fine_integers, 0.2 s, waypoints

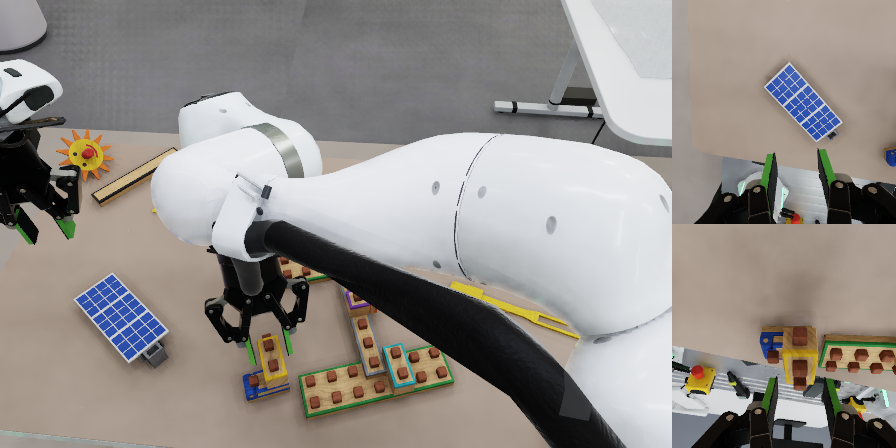R 309 88 88, -47 -19 -86, 37 -93 1, 47. L 377 368 238, 1 0 -100, 26 -96 0, 42. Camera 7 -29 738, 63 5 -77, 8 -100 0
30866,8824,8785,28857,5467,-7757,4729,37672,36786,23843,31123,4168,178,4236

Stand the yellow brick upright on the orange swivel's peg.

29531,8341,6285,28935,5514,-7711,4650,37660,36773,23827,31127,4120,213,4266
